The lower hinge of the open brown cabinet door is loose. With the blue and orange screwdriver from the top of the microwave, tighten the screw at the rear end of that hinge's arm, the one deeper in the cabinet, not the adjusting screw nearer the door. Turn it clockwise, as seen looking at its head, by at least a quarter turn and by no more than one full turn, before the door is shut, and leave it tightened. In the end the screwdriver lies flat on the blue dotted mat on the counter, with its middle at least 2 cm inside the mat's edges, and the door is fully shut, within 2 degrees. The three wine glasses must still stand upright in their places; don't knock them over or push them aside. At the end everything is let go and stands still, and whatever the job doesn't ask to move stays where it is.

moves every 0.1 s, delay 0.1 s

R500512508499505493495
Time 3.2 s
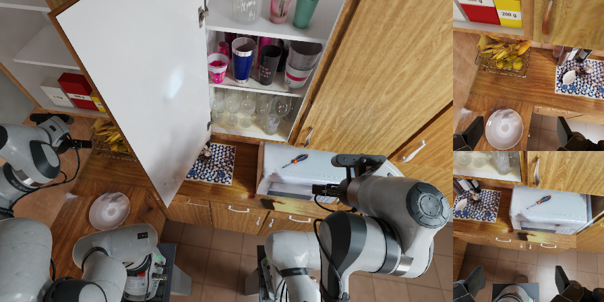C558 R583671324502589546600499497089e563691208 L362700381499586552600501500089e418645240

R499523517498510487495
R497531523498512483491
R499529521499512484500
R499526518499511485492
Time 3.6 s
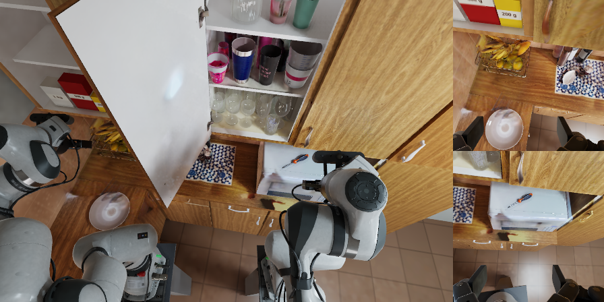C558 R583681331525587542597481484081e556692208 L362700381499586552600501500089e418645240

R498527519499511485500
R498528520499511485492
R499527520499511484500e495488504
R498527521498511485492e497477506
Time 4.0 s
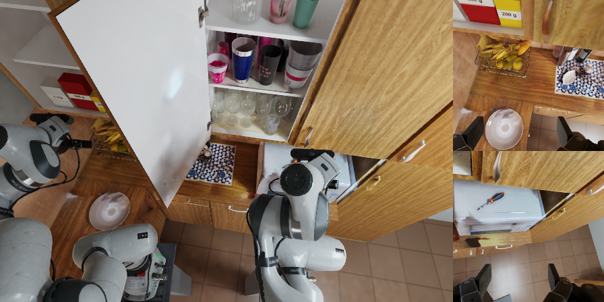C558 R582692338551579534586459468072e548693210 L362700381499586552600501500089e418645240

R496527521498511485500
R496527521498511485492
R499526521499512484495
R498528522500511487489e466468527
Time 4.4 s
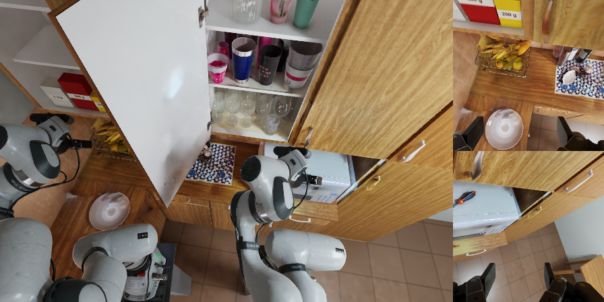C558 R582704346572566522567440457063e542683215 L362700381499586552600501500089e418645240

R497528522500509489493e470468530
R496525519501507491495
R499524519502506492500
R500527520503505494500
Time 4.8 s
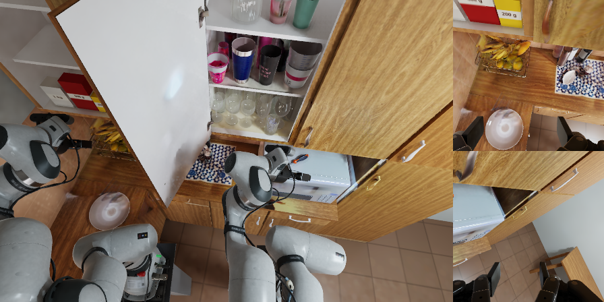C558 R581715355584553512551431448054e529671226 L362700381499586552600501500089e418645240

R500530522504504495500
R499519515503502497500
R500520514504501499500
R500525516506501500500
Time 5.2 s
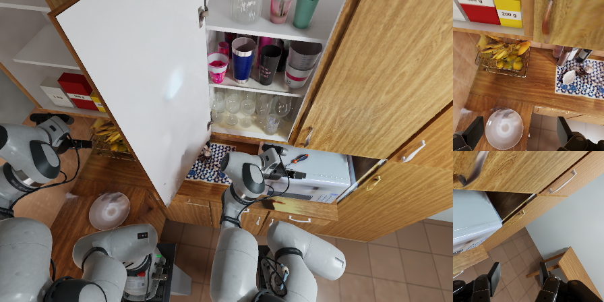C558 R581725362588547511544431442054e518667238 L362700381499586552600501500089e418645240

R502533520506501499500
R503521515504501499500
R501520515504500500500
R499525517506499501500
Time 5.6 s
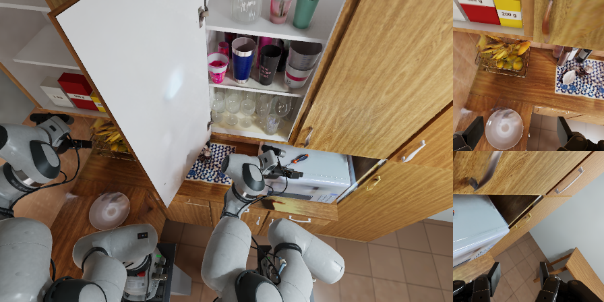C558 R582734369588545513543435437054e512666247 L362700381499586552600501500089e418645240

R502533520507500501500
R504521515505500501500
R501520515505500501500
R499525516507499501500
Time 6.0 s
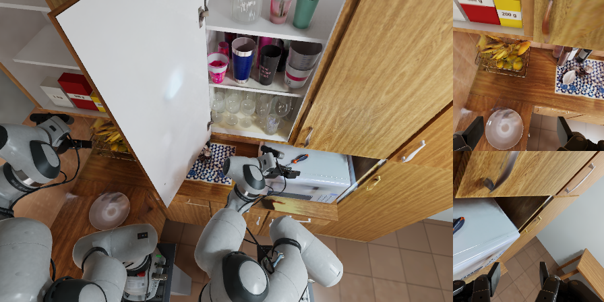C558 R583744376588545518544442431054e505668256 L362700381499586552600501500089e418645240

R502533520507499500500
R503522516504500500500
R501519515505500500500
R499524516507500501500
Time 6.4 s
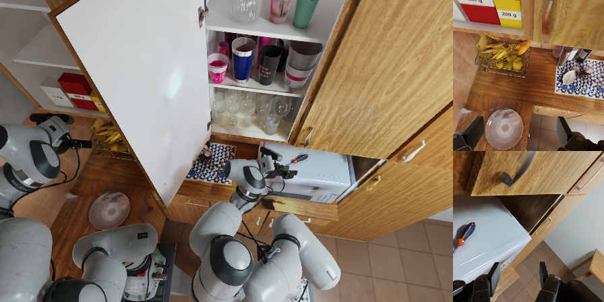C558 R584754382587543522544448427054e499672266 L362700381499586552600501500089e418645240

R503531519508499500500
R504521516505500500500
R502520516504500501500
R500524517506500501500
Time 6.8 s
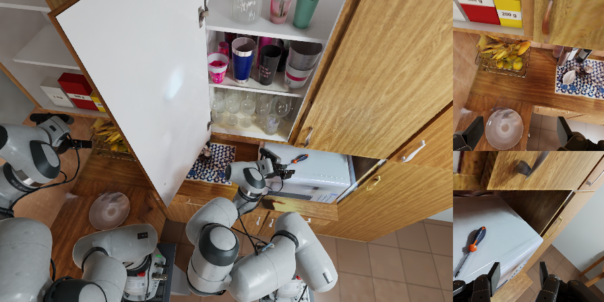C558 R585764389587542527545455423054e493680275 L362700381499586552600501500089e418645240

R503531521508499501500
R504521516505500500500
R503519515505500502500
R502522517508500503500
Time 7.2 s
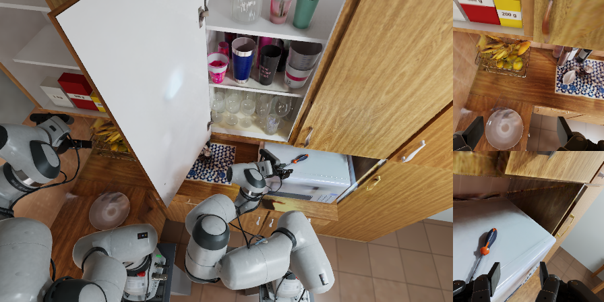C558 R586774396586540530546463419054e489689284 L362700381499586552600501500089e418645240

R507530522509500502500
R507521516506500501500
R504519517506501504500
R505520518509501506500
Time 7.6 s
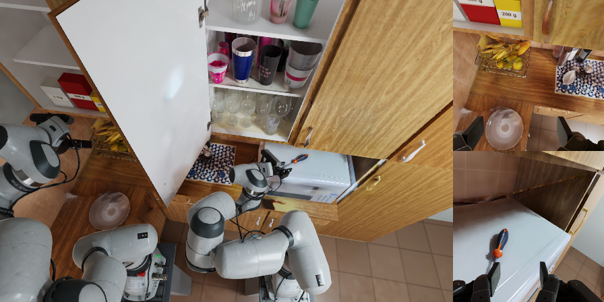C558 R588783403585540535547474415054e487699293 L362700381499586552600501500089e418645240

R510527522509501505500
R510521517506500503500
R504515513505500503500
R502511510506500503500
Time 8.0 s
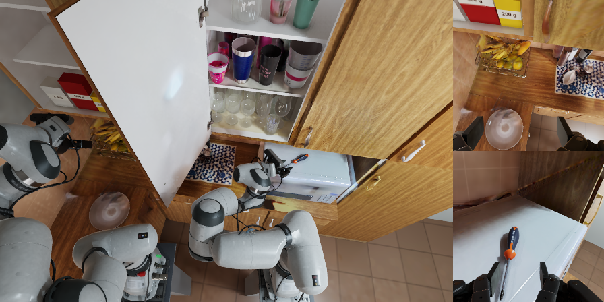C558 R592792410583541538547486413054e488707302 L362700381499586552600501500089e418645240

R505513511505500502500
R506512511504500502500
R503509509503501503500
R501506506502501502500
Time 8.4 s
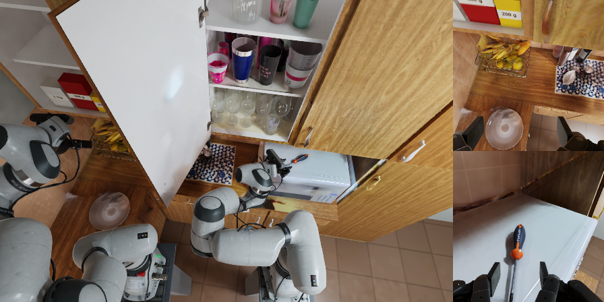C558 R593796414582541540547494412054e488712305 L362700381499586552600501500089e418645240

R501506505502500501500
R502506505503500501500
R502507505503500502500
R502507506
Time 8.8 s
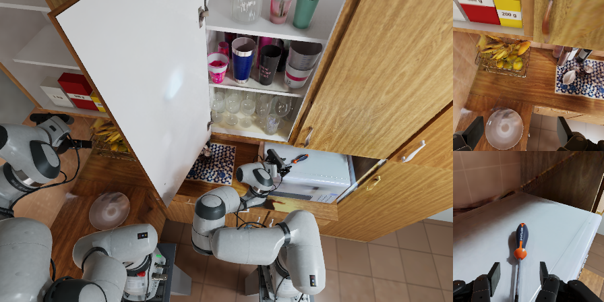C558 R594798416581542541546498411054e489713308 L362700381499586552600501500089e418645240

R501504504
R500502502
hold
hold
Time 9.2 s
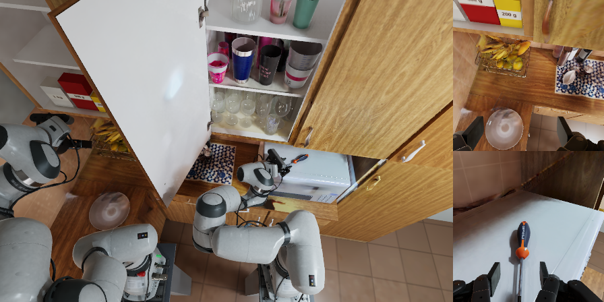C558 R595800417581542541546499411054e489715310 L362700381499586552600501500089e418645240

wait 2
R504506502
R507511504
R510516506
R510515506
R505508503
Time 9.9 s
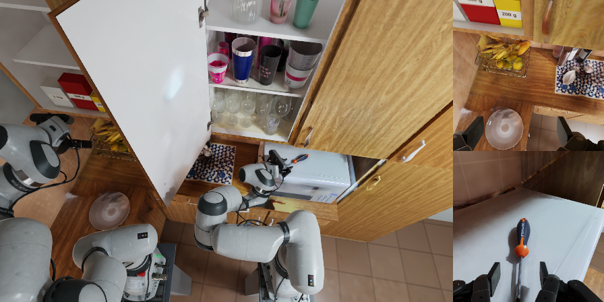C558 R598804419581542541546499411054e491718312 L362700381499586552600501500089e418645240

R503507502
R503508502
R505510503
R504506503
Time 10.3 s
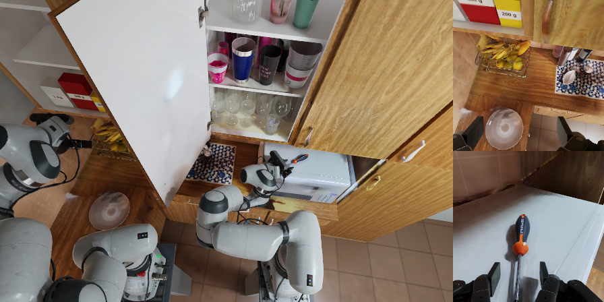C558 R599807419581542542546499411054e492721314 L362700381499586552600501500089e418645240

R501502502501501501460
R499501500500501501460
R499501500500500500460
R500501500500500500460
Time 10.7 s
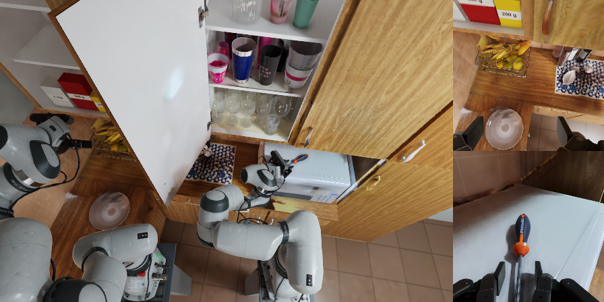C558 R600808420581542542546500411037e492722315 L362700381499586552600501500089e418645240

R500502499500500500469e501496503
R500502499500500500478e501495503
R500502499499500501487
R500502499499501501495
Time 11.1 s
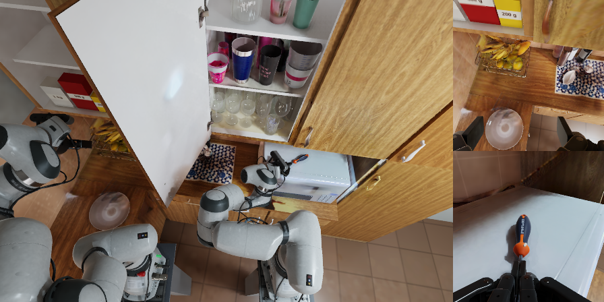C558 R600808420581541542546500411005e492722315 L362700381499586552600501500089e418645240

hold
hold
hold
hold
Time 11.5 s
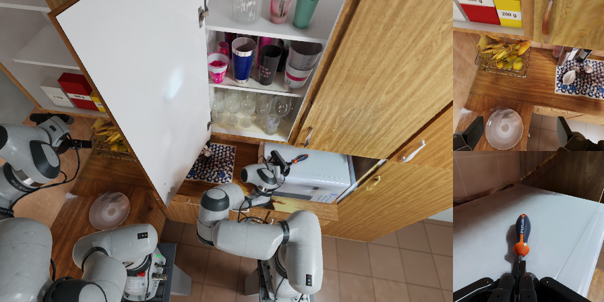C558 R600808420581542541546500411005e492721316 L362700381499586552600501500089e418645240

hold
hold
R499494499
R499487499
R500488500
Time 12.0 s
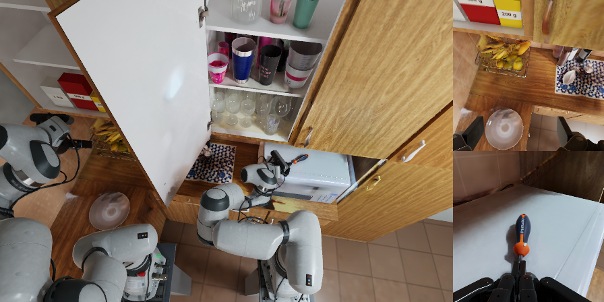C558 R600808420581542541545500411005e492720316 L362700381499586552600501500089e418645240

R501491501
R501497501
R501497502
R501496502
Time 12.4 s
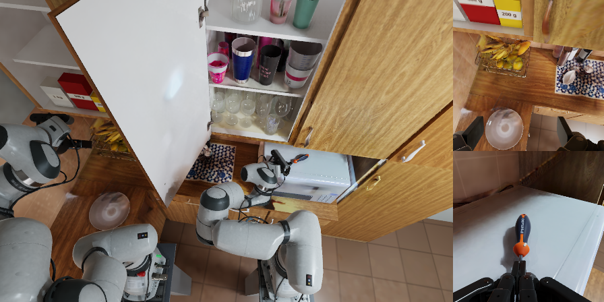C558 R600806419581543540545499411005e492718316 L362700381499586552600501500089e418645240

R501496502
R500497501
hold
hold
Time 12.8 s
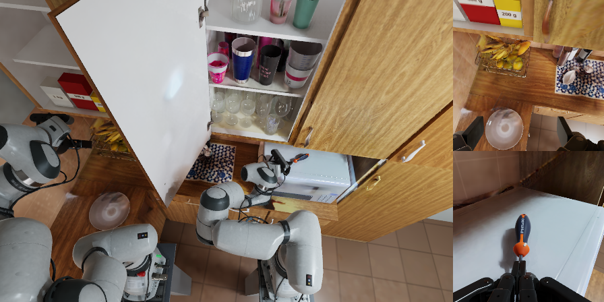C558 R600805420581542541545499411005e492718316 L362700381499586552600501500089e418645240

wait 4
R492500497500508500496
R483500493500516500496
R474500493499520501496
R476500493499520501496
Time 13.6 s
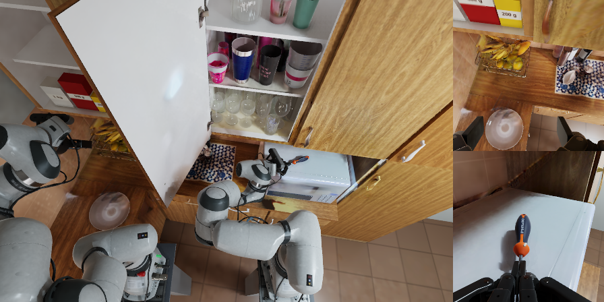C558 R596805418586542529532500405005e491715316 L362700381499586552600501500089e418645240

R483502492499520500496
R481504494499520500496
R477502494500519501496
R478501493500519501496e510491522
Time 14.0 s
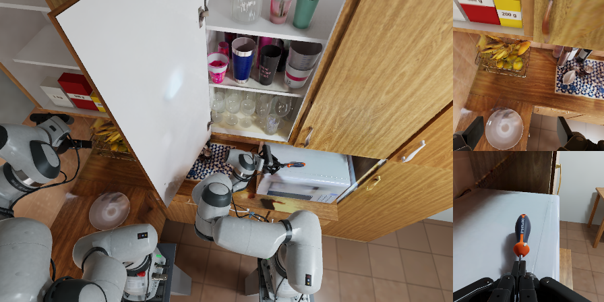C558 R587805414591541503503500400005e493711319 L362700381499586552600501500089e418645240

R486508495499513501496e510496520
R494515499499506501496
R500513500499501501531
R499505499499500500531
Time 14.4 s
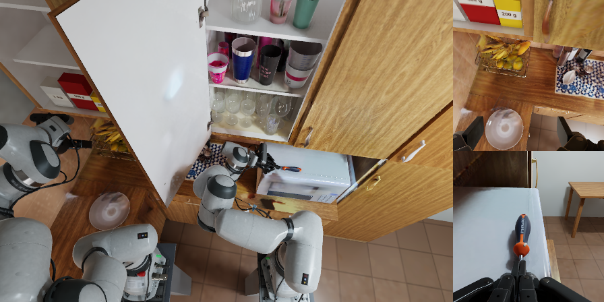C558 R583807413590542489488500401006e496710325 L362700381499586552600501500089e418645240

R496501500500500501528
R498502499500501501519
R499502499500501501510
R499502499
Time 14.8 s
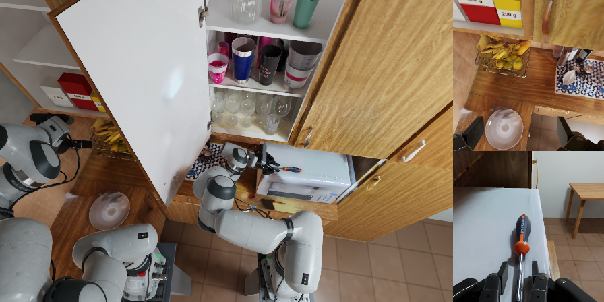C558 R583808413591541489488501401035e495711325 L362700381499586552600501500089e418645240

hold
hold
hold
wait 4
R498487485496498503517
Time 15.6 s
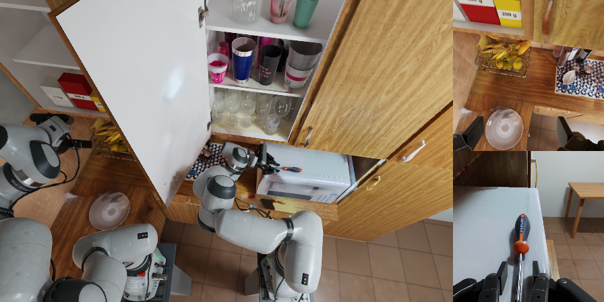C558 R582808413590542489488500401036e495709324 L362700381499586552600501500089e418645240

R496473470493497506517
R496473460491496508514
R498484462489495509505
R504496478493497506500
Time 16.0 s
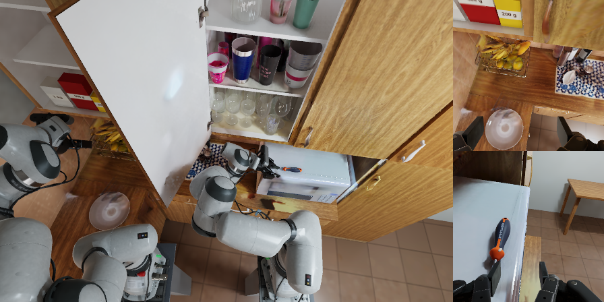C558 R580801401586549487493487401053e494696318 L362700381499586552600501500089e418645240

R509493480493495506500
R510488474489492509500
R507489477493495506500
R513485482495494506500e505476488
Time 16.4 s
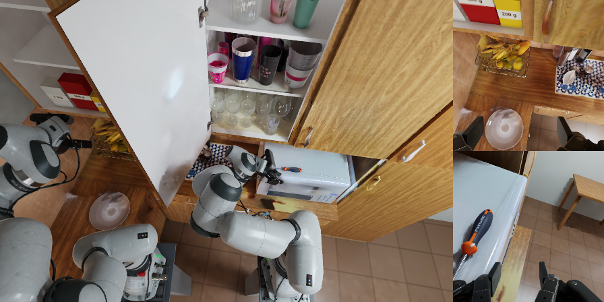C558 R582799391580558486502473404053e496684315 L362700381499586552600501500089e418645240

R518484484492491506500e507476489
R518486481494493506500
R518483481494492507500
R523479482491489508500
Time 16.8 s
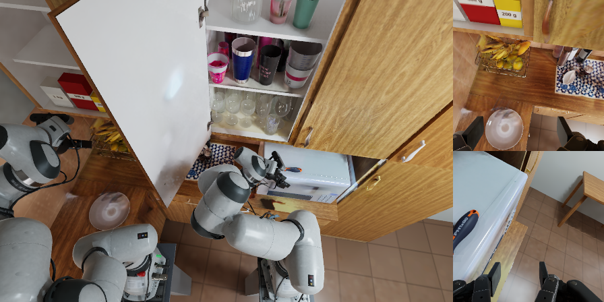C558 R588794384576564488515465408053e500672311 L362700381499586552600501500089e418645240

R530476474490488510500
R527476474490488511500
R526476476490488510500
R527476476490488510500
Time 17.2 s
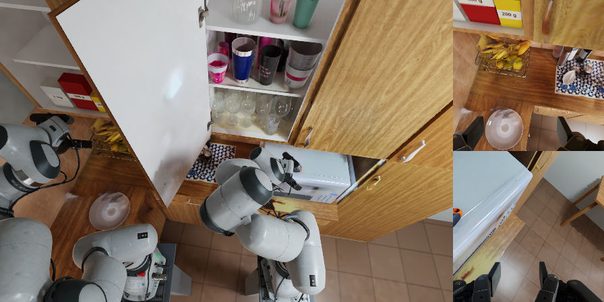C558 R599785375567573490537455418053e510656309 L362700381499586552600501500089e418645240

R515486485495493506500
R504496495e502496494
Re491507497
R501499498
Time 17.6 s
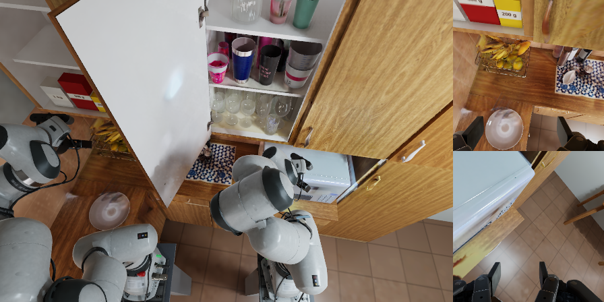C558 R604781371562578491547454425053e518648305 L362700381499586552600501500089e418645240

R502499497
R502499498
hold
hold
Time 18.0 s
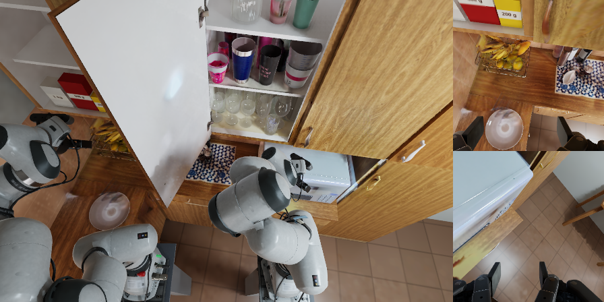C558 R604780370563577491546453425053e517649305 L362700381499586552600501500089e418645240

R499500499499500500500e501499500
R497502498497498503500e508494501
R493505497494495507500e519487504
R490508496492492511500e531480506
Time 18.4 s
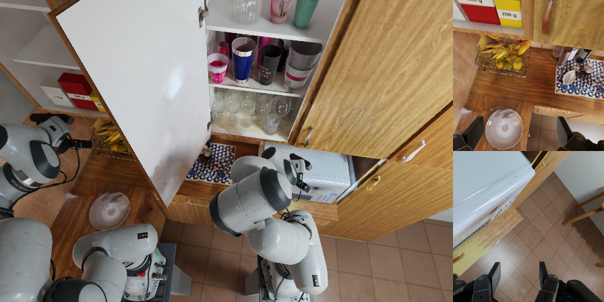C558 R603781370561579490550452428053e519647305 L362700381499586552600501500089e418645240

R488510495490490514500e540476508
R485511495489488517500e549475507
R483511495489485519500e557476506
R480511495490483521500e565478504
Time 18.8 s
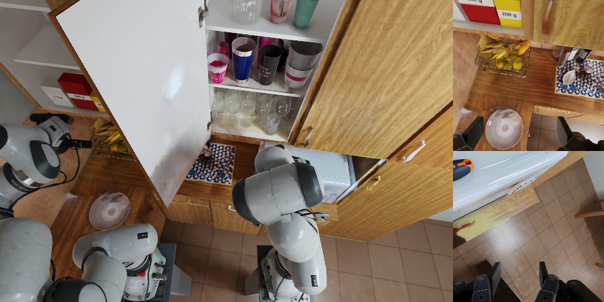C558 R596785368545588486571455446053e537638308 L362700381499586552600501500089e418645240

R478511495491481523500e572482501
R477510495492479524500e577488497
R476508497495477525500e581495493
R475506498498476525500e583503488
